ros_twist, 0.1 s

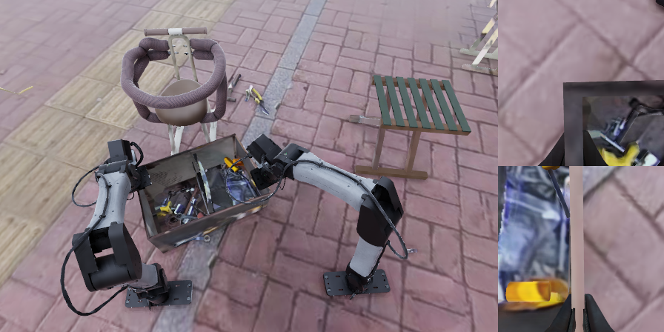R 311 -32 172, 39 18 -90, 44 -90 2, 6. L 324 390 155, 43 16 -89, 34 -94 -1, 7. Camera -200 42 978, 57 -3 -82, -5 -100 0

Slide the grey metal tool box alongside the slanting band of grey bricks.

right_twist: {linear: {x: 0.017, y: -0.021, z: 0.012}, angular: {x: 0.02, y: 0.02, z: 0.02}}
right_gripper: {position: 0.000}
left_twist: {linear: {x: 0.001, y: -0.026, z: 0.010}, angular: {x: -0.01, y: -0.02, z: 0.03}}
left_gripper: {position: 0.000}
